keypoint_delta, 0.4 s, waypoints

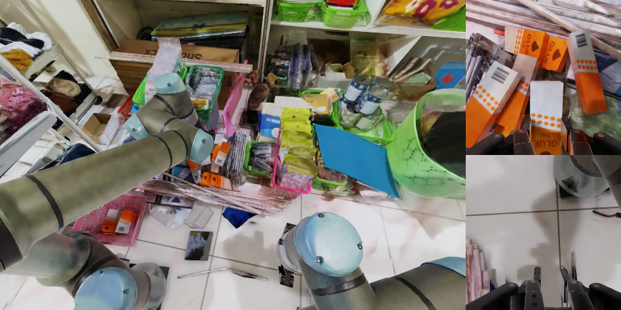R 120 581 32, 0 100 0, -25 0 -97, 24. L -131 635 402, 16 99 -7, -97 14 -17, 36. Camera 757, -2 86 51, 100 2 0

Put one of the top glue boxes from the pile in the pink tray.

R500500500499500495501500504 L495468495504499502495500500
